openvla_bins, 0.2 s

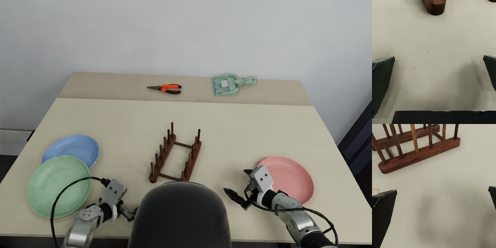R 155 173 752, -65 -29 71, 74 -47 49, 91. L -167 232 771, 55 -11 83, 78 42 -47, 91. Camera 731, 3 -70 -72

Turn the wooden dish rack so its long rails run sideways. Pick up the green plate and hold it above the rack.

124 127 129 128 126 123 173 119 128 123 128 126 119 143
